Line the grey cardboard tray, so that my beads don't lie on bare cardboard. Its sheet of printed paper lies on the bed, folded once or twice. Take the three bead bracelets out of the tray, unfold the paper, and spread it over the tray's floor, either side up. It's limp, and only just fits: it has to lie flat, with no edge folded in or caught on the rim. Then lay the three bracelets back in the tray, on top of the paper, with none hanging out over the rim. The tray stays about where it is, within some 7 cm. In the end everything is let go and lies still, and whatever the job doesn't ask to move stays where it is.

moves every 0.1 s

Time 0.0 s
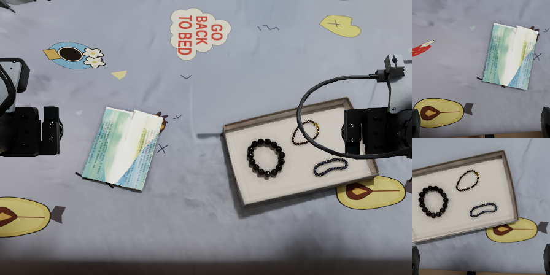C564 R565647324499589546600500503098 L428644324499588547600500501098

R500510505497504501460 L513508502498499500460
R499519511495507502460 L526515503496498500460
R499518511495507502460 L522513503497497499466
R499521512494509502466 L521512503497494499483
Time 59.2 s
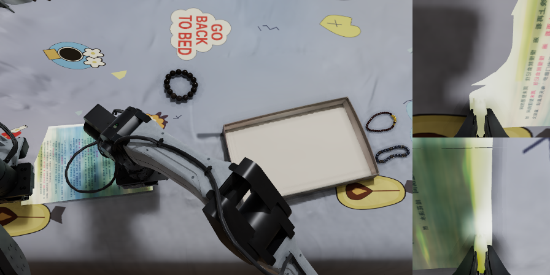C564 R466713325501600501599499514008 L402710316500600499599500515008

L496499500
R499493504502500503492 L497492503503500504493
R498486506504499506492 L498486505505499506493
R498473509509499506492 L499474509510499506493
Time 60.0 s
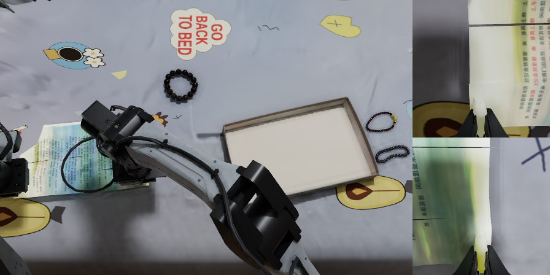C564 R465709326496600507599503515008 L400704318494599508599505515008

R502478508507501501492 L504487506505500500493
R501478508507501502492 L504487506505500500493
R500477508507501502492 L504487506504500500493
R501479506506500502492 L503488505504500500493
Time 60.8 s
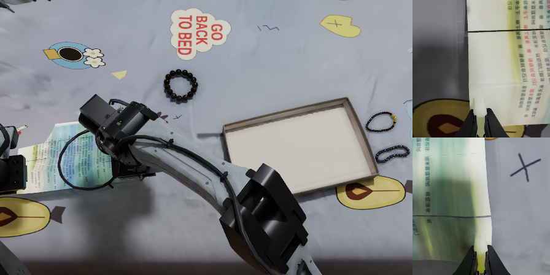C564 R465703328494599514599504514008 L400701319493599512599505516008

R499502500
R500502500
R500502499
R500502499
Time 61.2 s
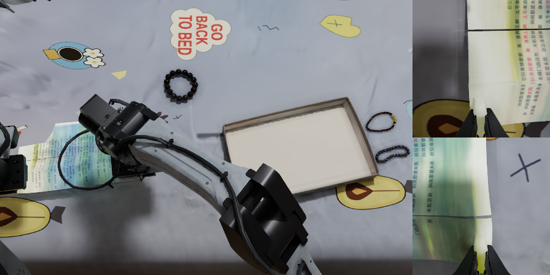C564 R465703328494599514599504514008 L400701319493599512599505516008

R500502499
R500502499
R500502499
R500502499
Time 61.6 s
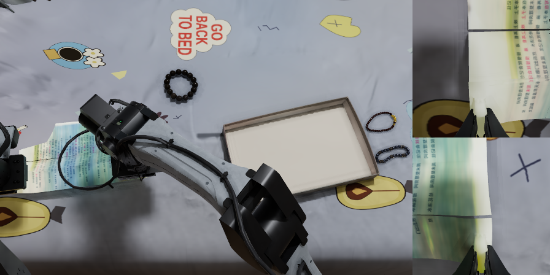C564 R465703328494599514599504514008 L400701319493599512599505516008

R500502499
R500502499
R500502499
R500502500
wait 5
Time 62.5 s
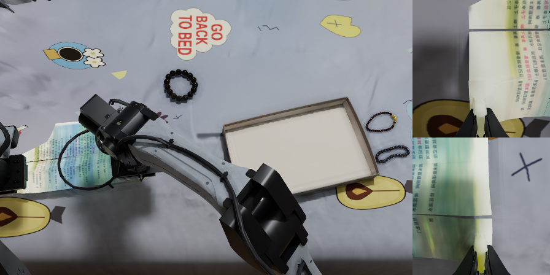C564 R465703328494599513599504515008 L400701319493599512599505516008

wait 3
R500487503504500500492 L499485504504500500493
R500472507508500500492 L498470508508500501493
R499453515512501501492 L498453514511500501493
R498438520515501501492 L498443518514500501493
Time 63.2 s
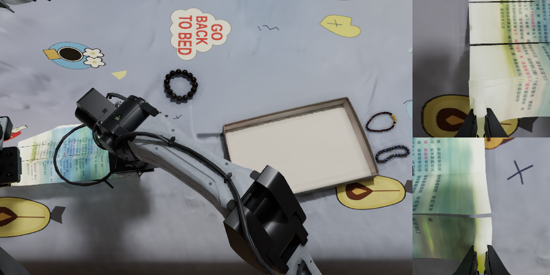C564 R464695330493598517599504514008 L400691322492598518599505516008

R498431524517500502492 L498440520514500501493
R498433525517500501492 L499441520514500500493
R506443526517500501492 L506444521513500499493
R513453528517501501492 L513446522512500499493
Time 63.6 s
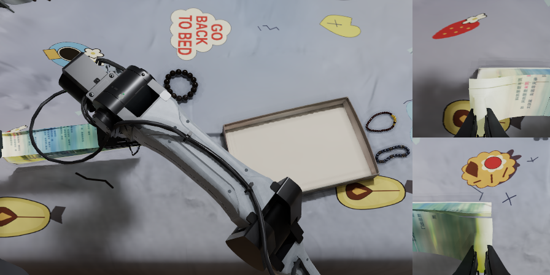C564 R463671336487594532598508516008 L399670329489594532599506516008

R527471525511501497492 L527463520509499498493
R539477524507501495492 L536479518506499498493
R546479522504500495492 L541491513503497497493
R535479514505500497492 L525493506502495498493
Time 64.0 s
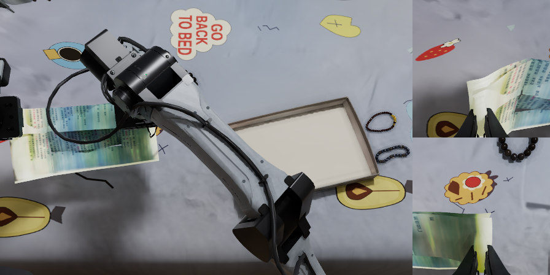C564 R473668344491593536599504515008 L412663336493592538599503512008

R536481509504499498492 L523494504502494500493
R540487508503499498492 L527496505501494500493
R544492509503498498492 L535498507501495501493
R536493507 L524499504501494500493
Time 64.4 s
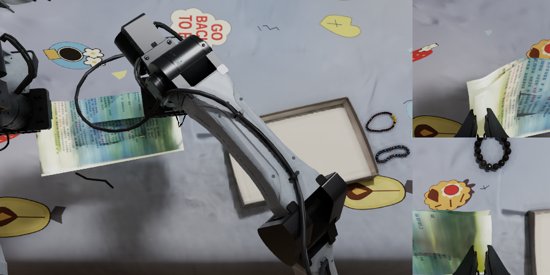C564 R485665348492592538599502515008 L423663339494592538599502512008

R535493505 L522499504501493501493
R536494506 L525500506501493501493
R540496507501497500492 L533500508501494501493
R533495505 L522500507501494501493
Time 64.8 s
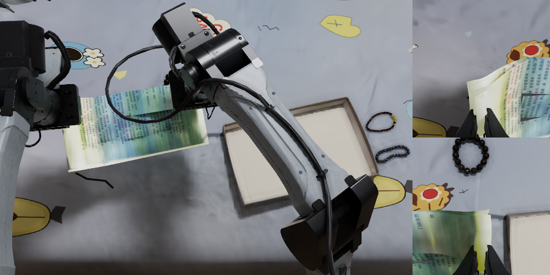C564 R496665352492592539599502515008 L435662341493592539599502513008

R533494504501497500492 L521502509500493501493
R535495505501497501492 L525505511499493501493
R540496507501497501492 L533507512498494501493
R532495505 L522508508498494501493
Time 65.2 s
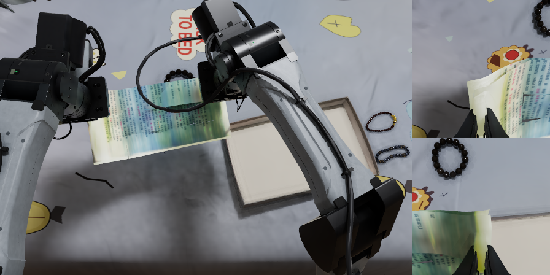C564 R508665356492592539599502515008 L446661344493592540599501514008

R530496503501497500492 L521507509499493502493
R533496504501497500492 L525506510499494502493
R539497506501497501492 L533507512499495502493
R532496505502497500492 L522508509498494502493
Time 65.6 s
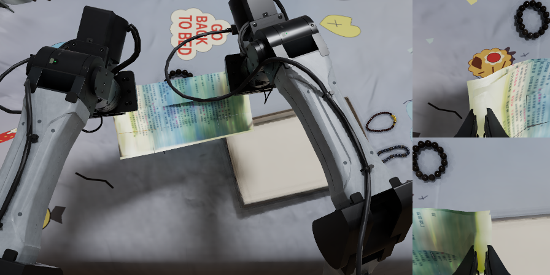C564 R519665359492592538599502516008 L457662347493592540599501515008

R530496504501497500492 L522508510499494502493
R532496504501496501492 L526506511499494502493
R538496506502497501492 L534507513499495502493
R530496504502497500492 L523508510499495502493
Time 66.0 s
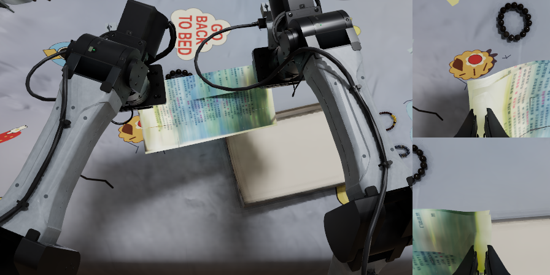C564 R531665363492592538599502516008 L468662350493592539599501516008

R528496504502497500492 L522509510499494503493
R531496505501496501492 L525507511499494503493
R538496508501497501492 L534508514500495503493
R529496507 L524510511500495502493
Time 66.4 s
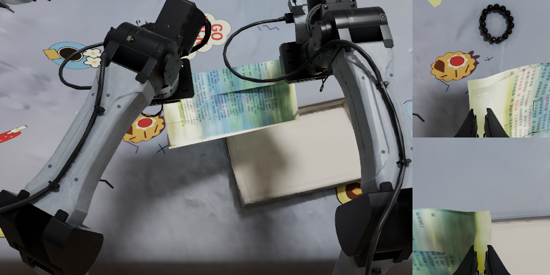C564 R543663365492592539599501517008 L479662352493592539599501517008

R526499509501497500492 L523510511500495503493
R529504510500496500492 L526508512500495503493
R537505513499497501492 L534508515500495503493
R530504509 L525511511499496503493
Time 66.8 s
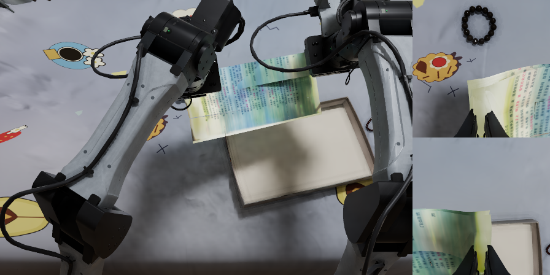C564 R554663368492591540598501518008 L490662355492592538598501518008

R528503510500497500492 L525512513503495500493
R528502511500496500492 L525509512506495499493
R529502512500496501492 L527508512507495499493
R529504510 L526510512506496499493
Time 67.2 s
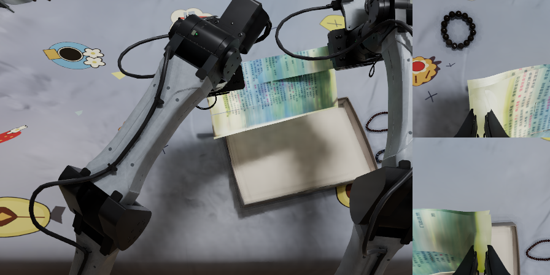C564 R564663371491592539598501519008 L500662357495590543598496519008

R516505507 L515511511503496501493
R511503506 L510511510503496501493
R510502506 L508511509503496501493
R512503506 L510511508504497500493
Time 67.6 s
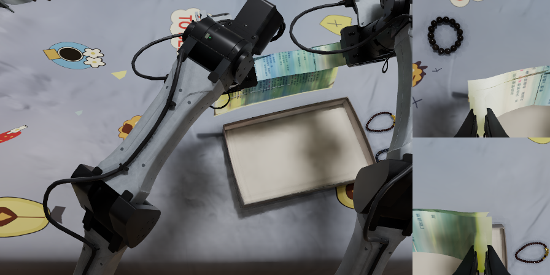C564 R568663373491591540598501521008 L504662359497588547598493520008

R511505505 L509513507502497501493
R509505504 L505515504501497502493
R508504504 L504514505501497503493
R508504504 L504516505501497503493
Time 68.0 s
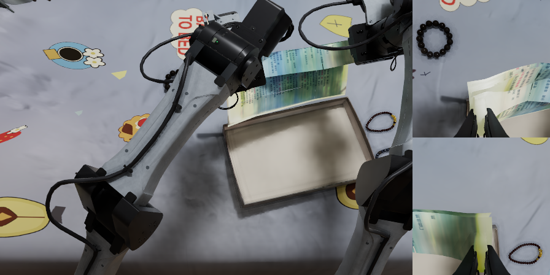C564 R572663374491591540598501521008 L509662361500586551597488520008

R508505504 L504515505501497503493
R507505504 L503516505500497503493
R504505503 L499518505499497504493
R502505502 L498517505499497504493
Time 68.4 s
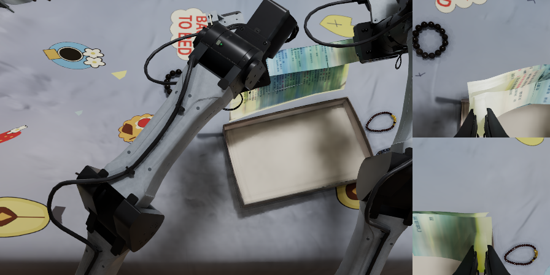C564 R574663375491591540598501521008 L511661361501585553597486520008

R500505501 L497518505499498504493
R500505501 L497518505498498505493
R500505501 L496518503498498505493
R500505501 L496513503499498504493
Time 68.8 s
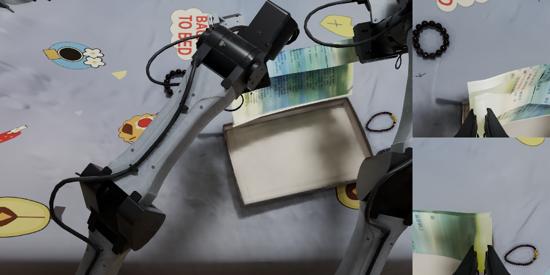C564 R574663375490591540598501522008 L510664361499585552597489521008

R501505501 L497508502499499503493
R501504501 L498505502
R500504501 L500503501
hold
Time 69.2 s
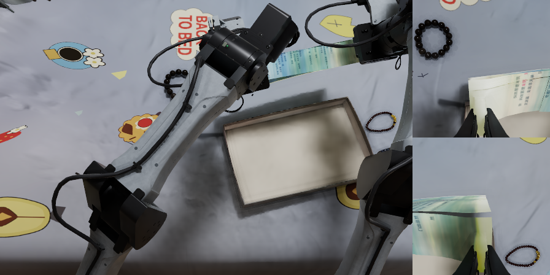C564 R574664375489592539598502522008 L510666362496586551597491522008

hold
L499497501
L500497501
L501497501
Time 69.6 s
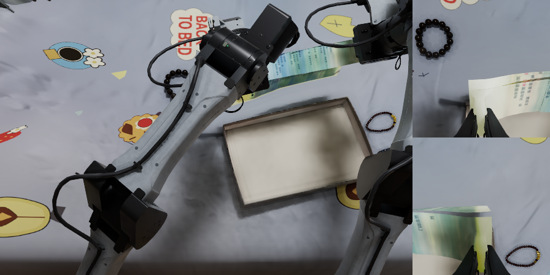C564 R574664375489592539598502522008 L510666362496586551597491522008

L501497500
hold
hold
hold
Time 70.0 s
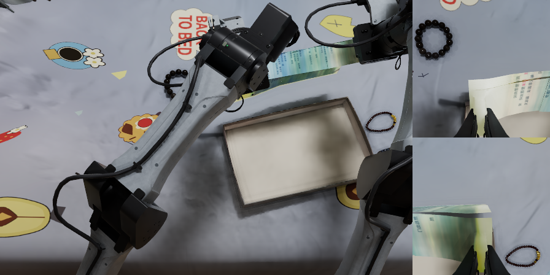C564 R574664375489592539598502522008 L510666362496586551597491522008

hold
hold
hold
hold
R502512494500500499492 L501513494496500502493
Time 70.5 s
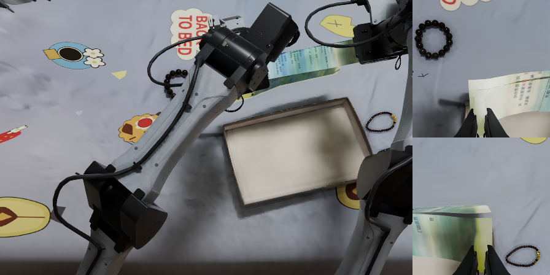C564 R574665376489591539598502522008 L510666362496586551597491522008

R503525488500500498492 L502525489491500505493
R503532474496500497492 L504535480486500508493
R506525466496500496492 L507540475485499508493
R509514470498500495492 L509530479489499505493
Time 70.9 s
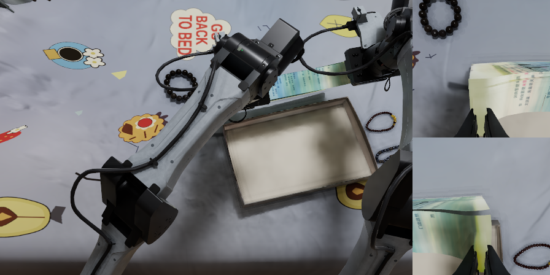C564 R574678370489593535597503522008 L510676356488591539597504522008

R511511468497500494492 L510522474490499502493
R511512464496500493492 L510522468490498501493
R511511466496500493492 L509522468490498500493
R511512464496500493492 L508523463490498500493
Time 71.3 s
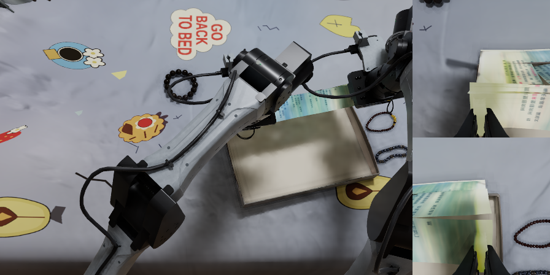C564 R576684360492595530598501522008 L512685348483594528597511522008

R510514463495500493492 L510516461492498497493
R509513465495500493492 L508508464494498496493
R510514465495500493492 L509505462494498496493
R512516463495500493492 L508507461494498496493
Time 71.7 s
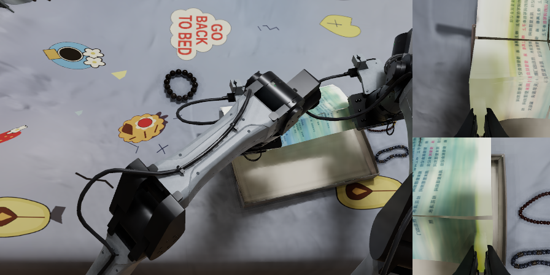C564 R578690350496597524598499522008 L515693337481596520597514521008

R512514465495500493492 L506507465494498496493
R512516465493500491492 L506511463492497497493
R511518466493500490492 L505512464491497498493
R511518468493500491492 L505511467491497498493
